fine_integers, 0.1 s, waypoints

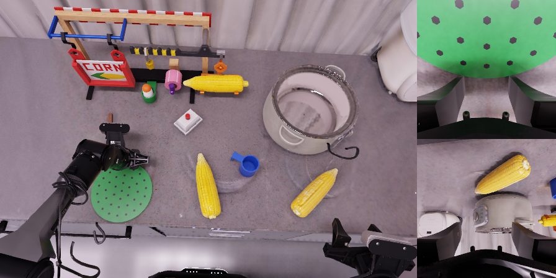R 205 -330 169, 80 -10 -59, 13 99 1, 72. L 398 236 15, 29 0 -96, 1 100 1, 52. Camera 139 0 772, 40 -1 -91, 3 -100 2
20488,-32956,16855,1459,21940,-672,7189,39848,23610,1494,224,28458,63,5177

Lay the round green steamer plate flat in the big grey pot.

20446,-32870,16849,1498,21940,-593,7220,36043,23425,233,300,28647,136,5224
